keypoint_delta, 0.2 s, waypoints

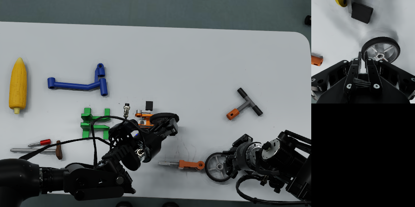R 212 1011 153, -29 94 16, -49 0 -87, 10. L 51 942 246, 57 51 64, 67 -74 0, 11. Camera 1044, 0 95 30, 100 0 0

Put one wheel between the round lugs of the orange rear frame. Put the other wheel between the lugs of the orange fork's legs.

R500500500495500491505500509 L498506500491510500505494500
